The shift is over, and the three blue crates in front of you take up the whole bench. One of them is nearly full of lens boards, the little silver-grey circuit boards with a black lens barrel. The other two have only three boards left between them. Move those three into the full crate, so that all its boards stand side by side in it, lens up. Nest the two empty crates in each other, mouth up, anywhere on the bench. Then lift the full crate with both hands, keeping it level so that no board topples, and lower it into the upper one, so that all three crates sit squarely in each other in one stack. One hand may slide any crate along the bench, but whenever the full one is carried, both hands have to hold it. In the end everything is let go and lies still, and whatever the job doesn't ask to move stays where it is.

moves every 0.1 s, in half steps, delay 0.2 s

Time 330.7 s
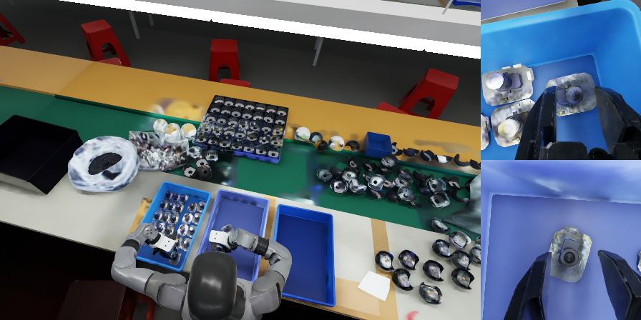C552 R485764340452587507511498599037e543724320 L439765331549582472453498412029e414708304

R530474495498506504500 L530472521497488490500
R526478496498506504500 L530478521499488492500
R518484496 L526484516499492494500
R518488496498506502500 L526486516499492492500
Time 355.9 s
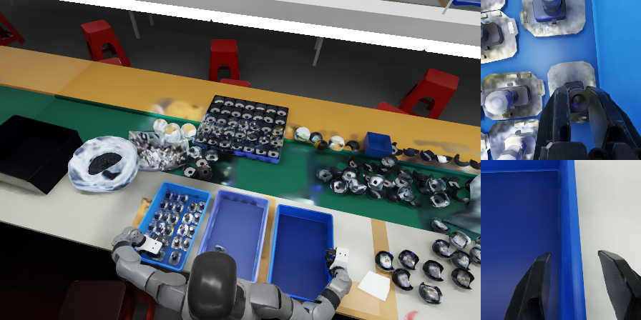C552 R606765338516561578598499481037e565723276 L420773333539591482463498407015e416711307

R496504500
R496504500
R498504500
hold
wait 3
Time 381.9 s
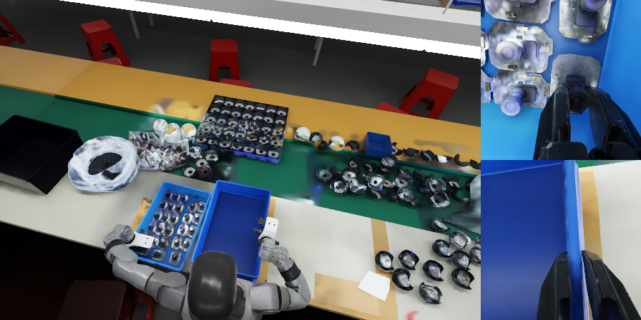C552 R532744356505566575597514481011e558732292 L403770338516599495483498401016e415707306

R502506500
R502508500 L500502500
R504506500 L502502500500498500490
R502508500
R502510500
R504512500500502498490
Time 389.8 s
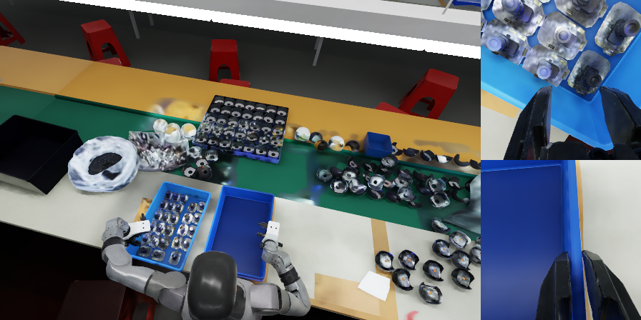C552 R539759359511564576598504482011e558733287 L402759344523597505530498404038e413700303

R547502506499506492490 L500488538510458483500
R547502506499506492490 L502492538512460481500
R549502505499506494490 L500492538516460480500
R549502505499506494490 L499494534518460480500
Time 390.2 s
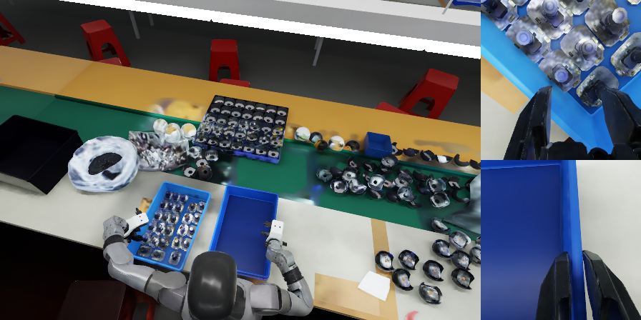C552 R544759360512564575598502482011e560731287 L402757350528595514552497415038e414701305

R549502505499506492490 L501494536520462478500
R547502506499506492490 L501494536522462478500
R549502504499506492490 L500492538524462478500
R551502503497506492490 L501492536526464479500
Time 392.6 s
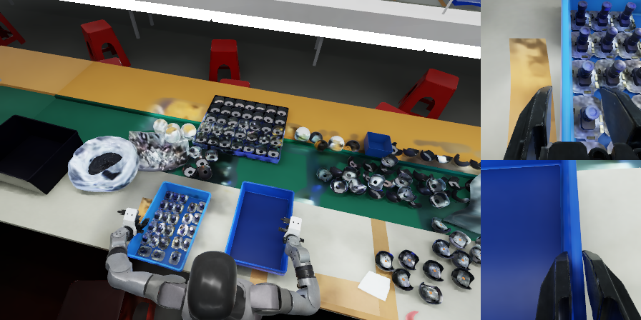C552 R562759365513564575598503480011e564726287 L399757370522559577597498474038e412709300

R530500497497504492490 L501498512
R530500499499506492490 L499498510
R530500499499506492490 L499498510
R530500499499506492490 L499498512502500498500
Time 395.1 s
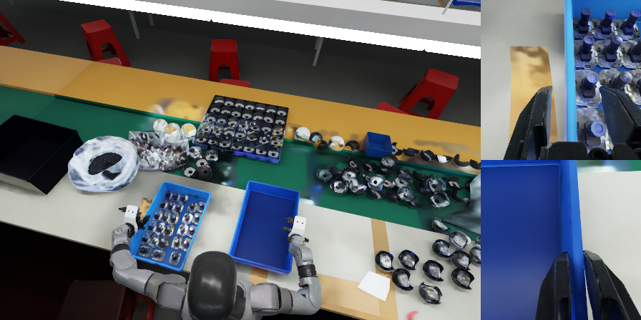C552 R568759365518564575597499477011e565725287 L399758374522558579597498474038e414712303

L496510498
L496510496
L498512496
L498512496
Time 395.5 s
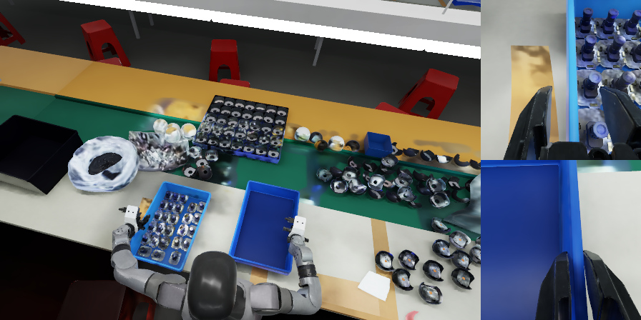C552 R568759365518564574597499477011e565725287 L399759374522557579597498475038e414713304

L498510496
L495510494
L497512494
L498514496
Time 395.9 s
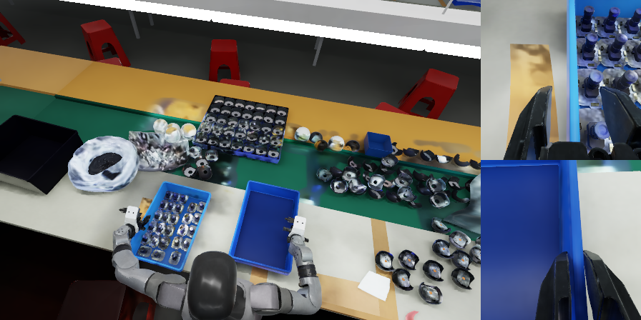C552 R568759365518564574597499477011e565725287 L399760374522557579597498475038e415714304

L498516496
L495514494
L498512496
L498508496
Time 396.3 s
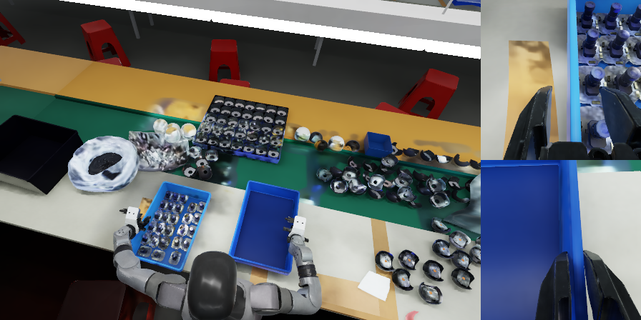C552 R568759365518564574597499477011e565725287 L399762374522557579597497475038e415715305

L498512496
L498512496
L498512496
L498510498
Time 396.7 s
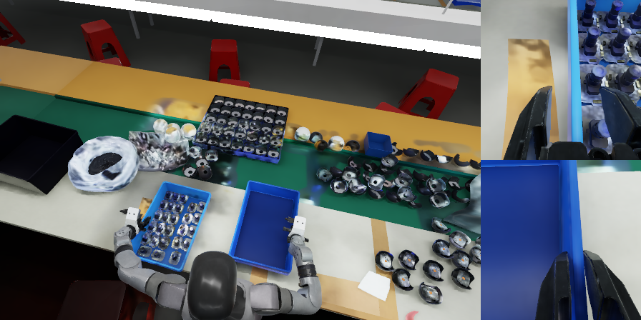C552 R568759365518564574597499477011e565725287 L398763374522557579597497475038e416716305

L500512498
L498512498
L500510496
L500500500500500500500
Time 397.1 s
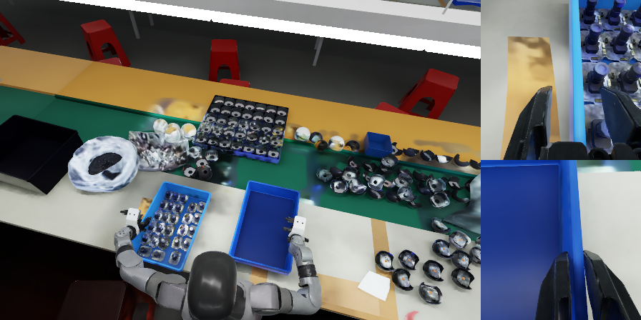C552 R568759365518564574597499477011e565725287 L398764374521556580597498476038e417718306

L500500500
hold
L496502498
L498502498
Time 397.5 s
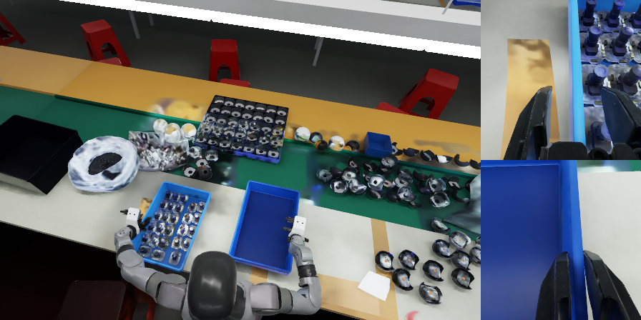C552 R568759365518564574597499477011e565725287 L398764375522556580597498475038e417718307

hold
hold
L500504498500500500462
L500502498500500500462
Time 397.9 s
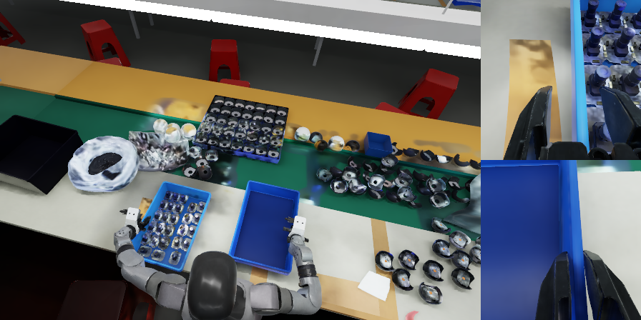C552 R568759365518564574597499477011e565725287 L398763375521556580597498476038e418718307

L500500500500500500476
L498502498500498502490
L498502498500498502490
L498500498500498500490
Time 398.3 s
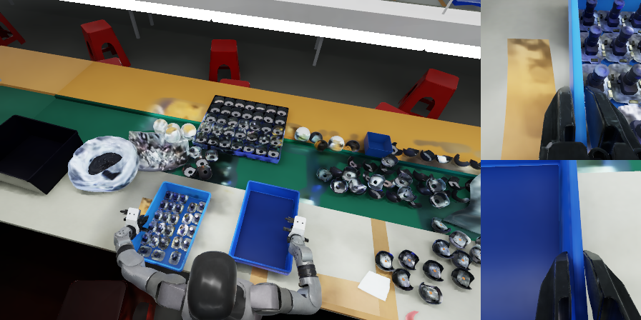C552 R568759365518564574597499477011e565725287 L398764375522556580597498475011e418718307

L500502498
L500502498
L498500498
hold
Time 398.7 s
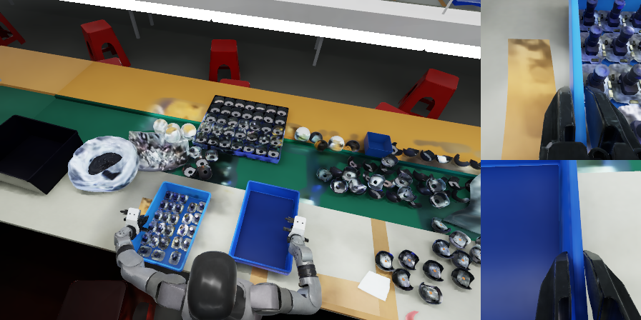C552 R568759365518564574597499477011e565725287 L398764374522556580597498475011e417718307

L500500500
R500500500500500500528
R500500500500500500528
R500502498498500500521
hold
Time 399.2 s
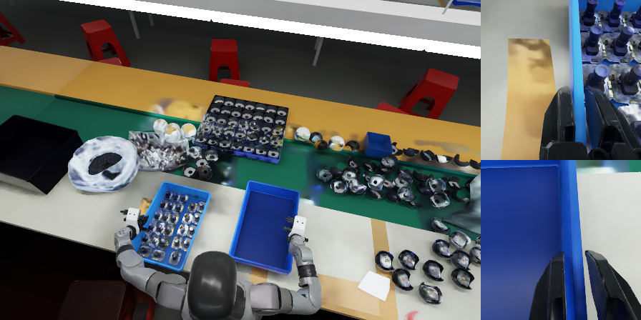C552 R568759365518564575597499477025e565725287 L398764374521556580597498476011e417718306

hold
hold
hold
R500488500 L502500500
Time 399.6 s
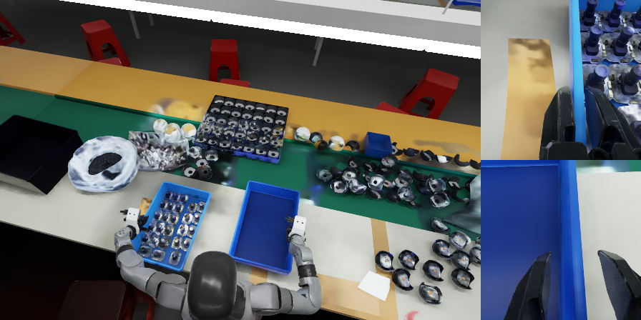C552 R568759365518564574597499477037e565725287 L398764374521556580597498476011e417718306

R500476500 L504502500
R498466500 L504502500
R494464503 L506502501
R492468503 L508502501
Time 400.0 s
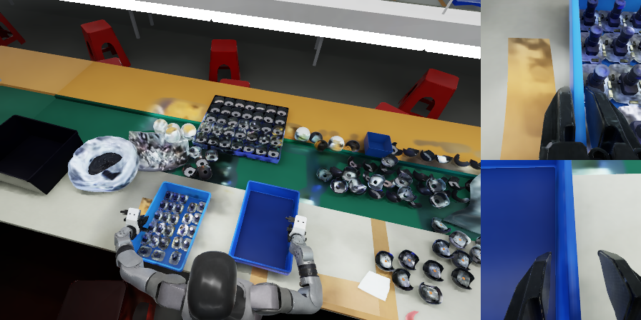C552 R569757365519565574597497477037e565724288 L398764374521556580597498476011e417718306

R488470503 L510502501500500502490
R478476504 L514502501500498500490
R470480505 L518502502
R466486505 L520502504502498498490
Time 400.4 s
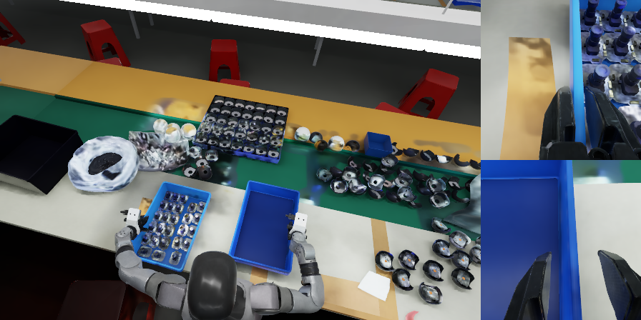C552 R568752365519565574597497477037e566722289 L399764374520556580597499477011e416717305

R464492505 L520502504
R464496505500498502500 L522500504502498498490
R460500504 L527502506
R460500504 L529500505
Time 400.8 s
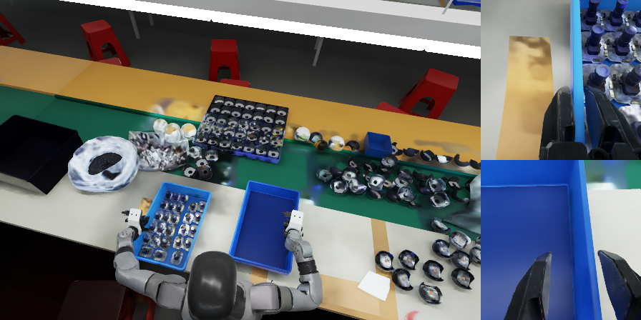C552 R563749366520564574597498476037e565723291 L400764374517557581598499480011e415715303

R464500503500496502500 L527502506502500498490
R466500503 L526502504
R464500503 L527502506502500496490
R458500506500496504500 L529502505
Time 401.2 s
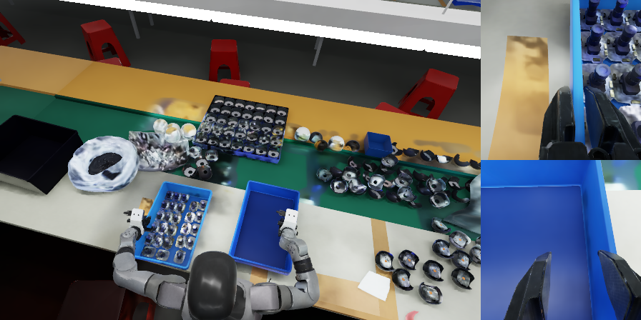C552 R558748367519564575597498477037e564725293 L401764374514557581598500482011e414714302

R458502506 L529502505502500496490
R462502506500494502500 L528502503
R460502504 L530502503500500496490
R460502504 L530502503
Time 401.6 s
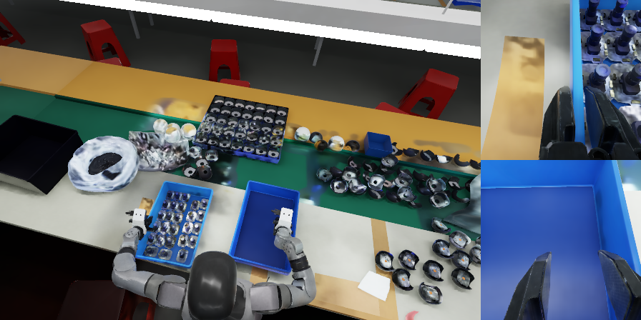C552 R552748369518563575598499478037e562726295 L403764374512556582599501485011e413713301

R458502506500494502500 L530502503500500496490
R458502506500494502500 L530502503
R460502504e479518512 L533502505
R458502504502496502500e477520514 L532502503502502496490
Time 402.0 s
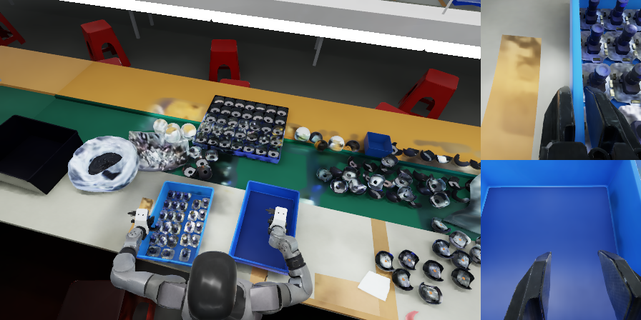C552 R547748370516563576598499480037e560728298 L405764374510557582599501487011e413712300

R460500506 L532502503
R467496507504496500500 L534502503502502496490
R463498508502494500500 L533502505502502496490
R462500506 L535502505502502496490
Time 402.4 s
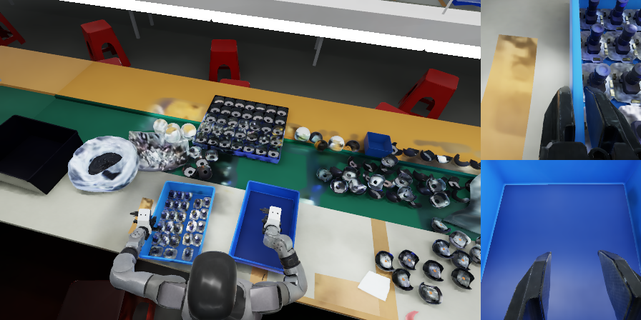C552 R540749370514563576598501482037e556731300 L407764374508557582599501489011e413711300

R461500508502494500500 L532502503502502496490
R460502506 L534502503501502494490
R461500508502496502500 L532502503501502494490
R460500506 L534502503499502494490
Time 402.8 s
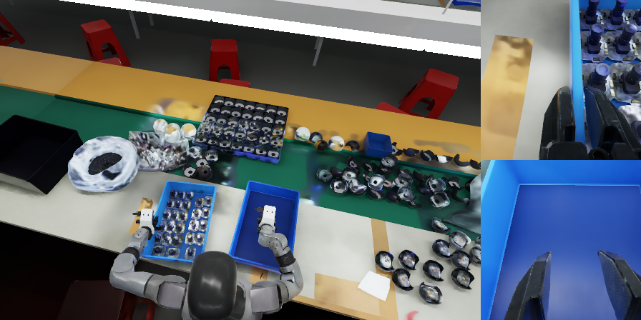C552 R534748371512563577599501484037e554732302 L410764374506556582600502491011e413711300

R464500505502496500500 L534502503500502496490
R462500506 L534502503500502496490
R461500508502496500500 L535502505
R459502508 L537502505501502494490
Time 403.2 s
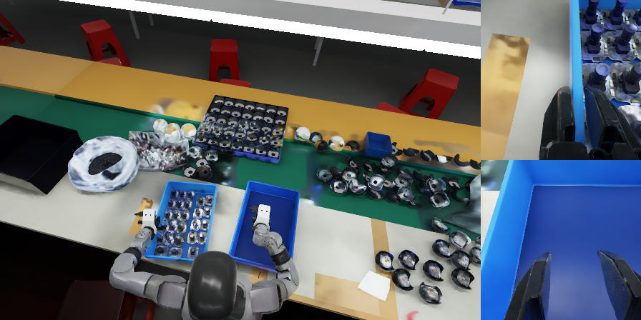C552 R529748372510562578599502485037e550733305 L412764374504557582600502494011e413711300

R460502506502494500500 L539502504501502494490
R462500506 L539502504501502494490
R460500506 L539502504501502494490
R458500506502496502500 L539502504501504494490
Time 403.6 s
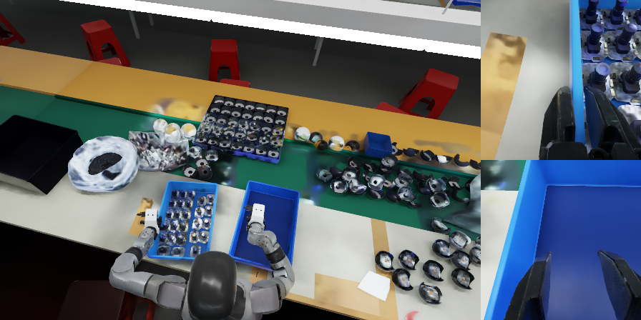C552 R523748374509562578599502487037e547734307 L413764374502557582600502496011e413711300

R458500506 L541502504501504494490
R458498506502494500500 L541502504501504494490
R458498506502494500500 L541500504501504494490
R460500506502494500500 L539502504501504494490
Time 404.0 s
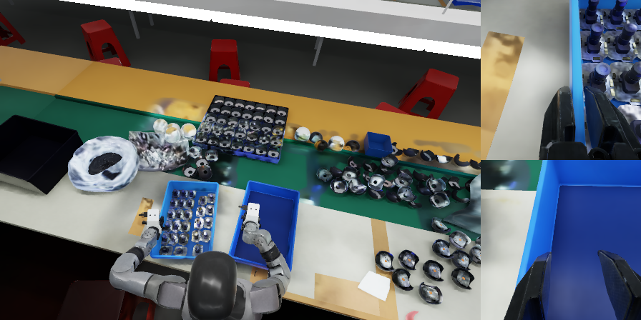C552 R518749374508561579599503488037e544735309 L415764374500556583600502498011e413711300

R458500506 L537502505501506494490
R458498506502494500500e465508507 L535500505501506494490
R456498506504494500500e465508507 L533500505501506494490
R463496508 L533500505501506494490
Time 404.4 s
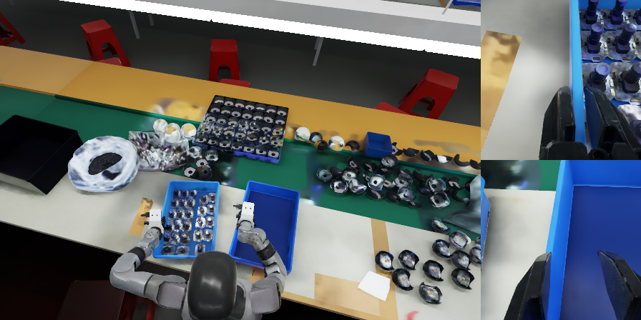C552 R512749376506561579599503490037e540735311 L417764374498556583600502500011e413711300

R465496507504496500500 L531502505501508494490
R454496506502494502500 L531502505501508494490
R454498506502494502500 L529500505501508494490
R452498506504492502500 L529500505501508494490
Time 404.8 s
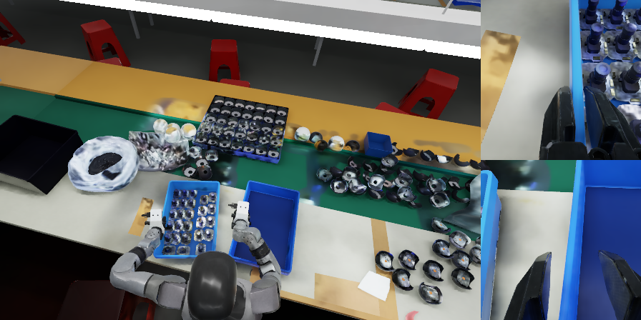C552 R507749377505560580600504491037e535736312 L417764374498556583600503501011e413711300

R456498504504494500500 L529502505501508494490
R454496504504494500500 L529500505501508494490
R454498504504494500500 L529500505501508494490
R454498504504494500500 L529502505501508494490
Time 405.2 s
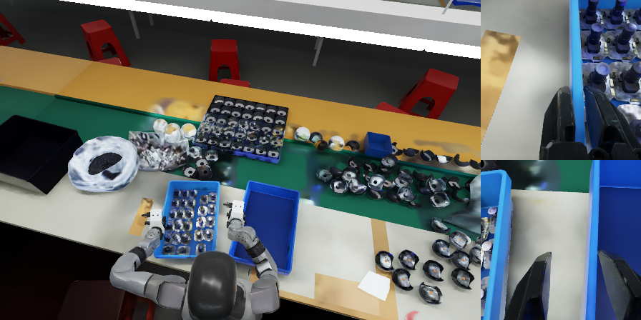C552 R502749378504560580600504492037e532736313 L417764374498556583600503501011e413711300

R452498504504492502500 L529502505501508494490
R456496504502492502500 L526502504499508494490
R458500504502494500500 L520502500500506496490
R458500504504494500500 L516502501500504496490
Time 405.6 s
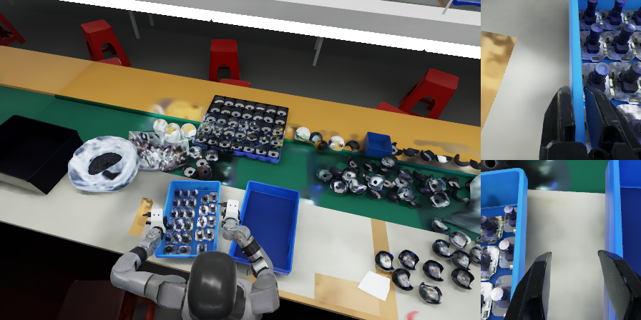C552 R496750379502559580600505494037e528735315 L419764375499556583600501500011e413712301

R460502502504494500500 L514500501
R462500504504494500500 L510502499
R462498502504494500500 L508502499
R466496501504496500500 L506500499
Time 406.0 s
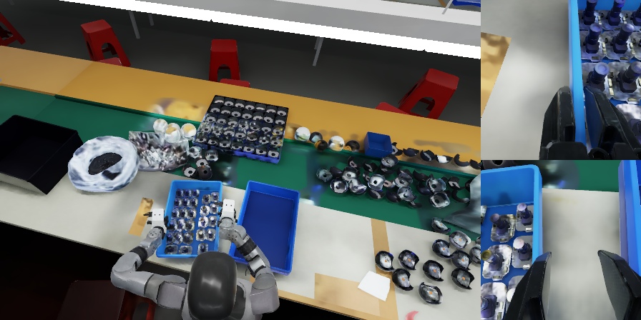C552 R492751380502560580600505494037e525734316 L420764375501556583600500499011e413712301

R470498501504496500500 L506500499
R470498501504494500500 L504502500
R472500501504494500500
R470498499504494502500
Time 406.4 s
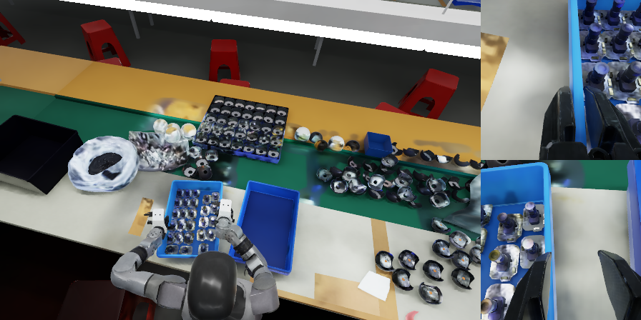C552 R489752381502560580600505494037e522734316 L421764375501556583600500499011e413712301

R472498499504494502500
R472496499504494500500
R474494500504494500500
R474496498504494500500
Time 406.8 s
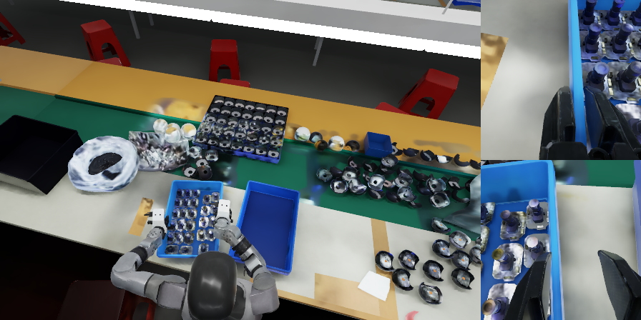C552 R487754381502560580600505494037e521734316 L421764375501556583600500498011e413712301

R478498498504494500500e485504493
R480498498504494500500
R482500498504496500500
R486500499
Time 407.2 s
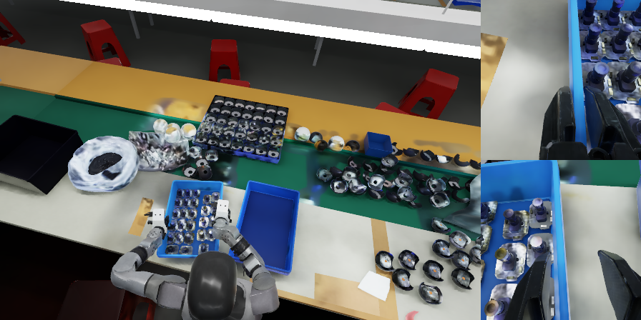C552 R486755381501559580600505495037e520734316 L421764375502556583600500498011e413712301

R484502498
R482500496504494502500
R480502496502494502500
R478500496502494500500
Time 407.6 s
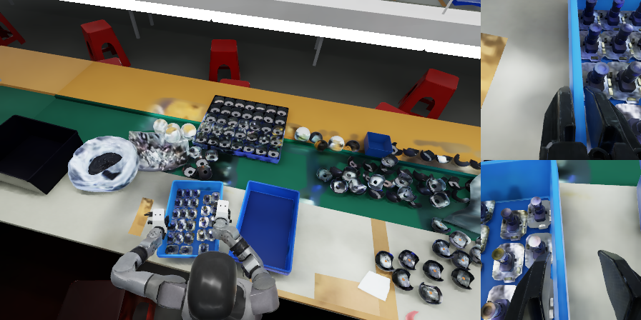C552 R486756382502559581600505494037e519734315 L421764375502556583600499498011e413712301

R480502496504494500500
R480496496504494500500
R480492496504494500500
R482494496504494500500
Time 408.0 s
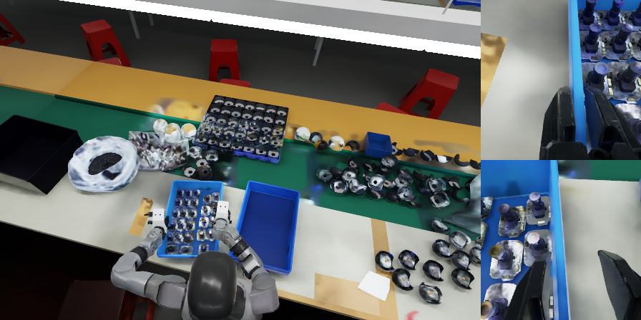C552 R486758382502560580600505494037e519735315 L421764375502556583600499498011e413712301

R480492496504494500500
R480492496504494500500
R482492496504494500500
R486492497
R490492499
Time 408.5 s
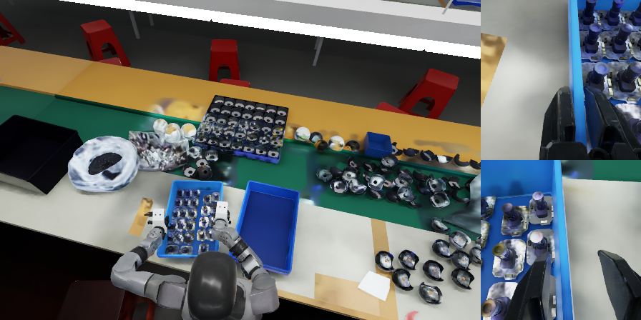C552 R485758381501559581600505495037e519735315 L421764375502556583600499498011e413712301

R494494501
R496496500
hold
hold
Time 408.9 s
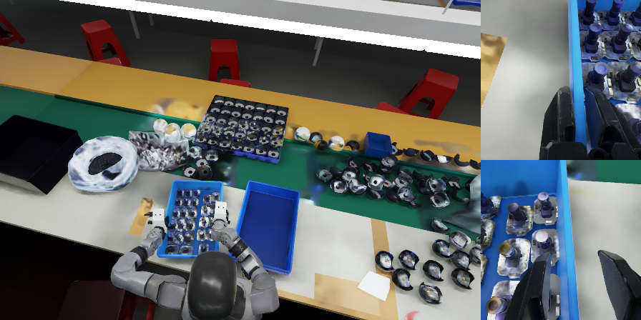C552 R484757381500558581600504497037e518735315 L421764375502556583600499498011e413712301

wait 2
R498502502
R498504504498498502500
R498508504
R500510504
R500512504498500500500
R500510504
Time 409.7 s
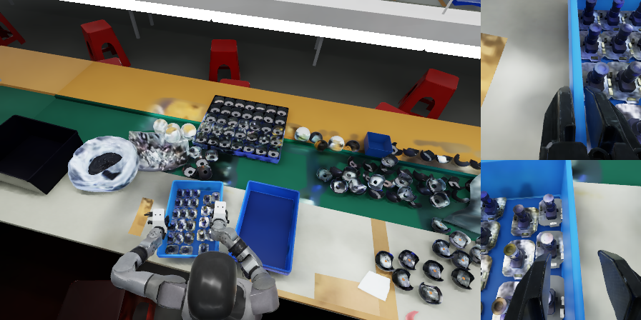C552 R483757382498558582600505498037e518734315 L421764375502556583600499498011e413712301

R500510504500498500500
R500510502
R500510502
R504512502
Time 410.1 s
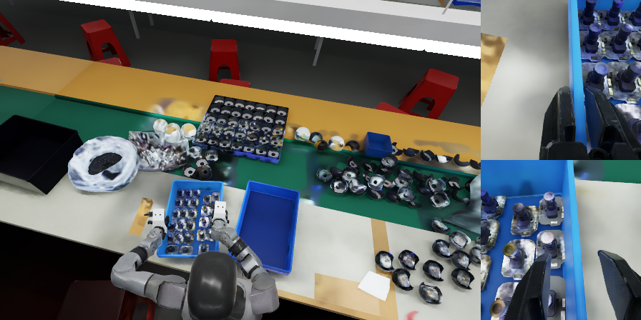C552 R482758382497558581600506499037e518734315 L421764375502556583600499498011e413712301

R504514500
R502514500
R502514500
R504514498
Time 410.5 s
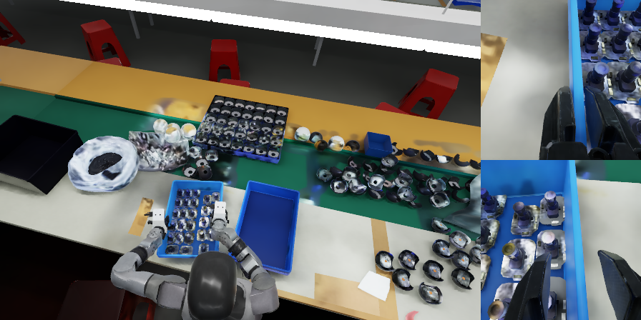C552 R482759383497557582600506500037e518734315 L421764375502556583600499498011e413712301

R504514498
R504514498
R504516498
R504516498
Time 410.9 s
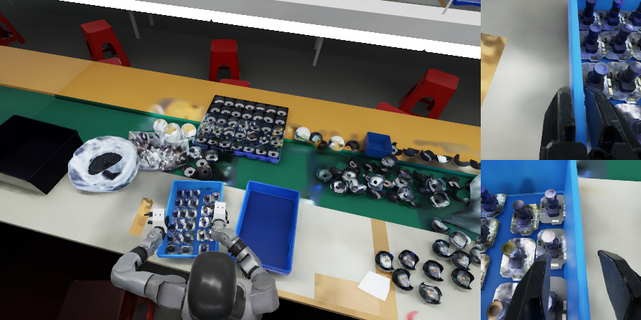C552 R482760383497557582600506500037e518734315 L421764375502556583600499498011e413712301

R504516498
R504516498
R504516498
R504516498
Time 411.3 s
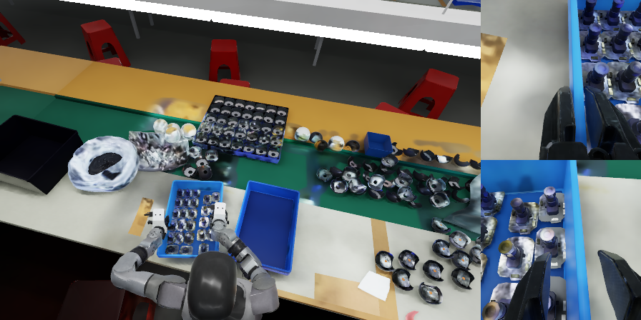C552 R482761383497557582600506500037e518734315 L421764375502556583600499498011e413712301

R504516496
R504516496
R504516498
R504516498
